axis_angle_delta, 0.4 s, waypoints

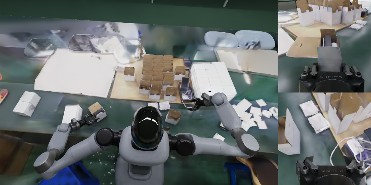R 406 -390 142, 20 44 -87, 93 -38 2, 84. L 260 423 71, 62 -63 -46, -71 -70 0, 52. Camera -184 28 1355, 49 3 -87, 8 -100 1

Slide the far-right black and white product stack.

right position: -1.5 -5.4 -0.7; rotation: -0.97 -0.11 0.24 1.4; gripper: 8.4
left position: -0.2 -1.4 0.9; rotation: -0.04 0.09 1.00 4.5; gripper: 4.7
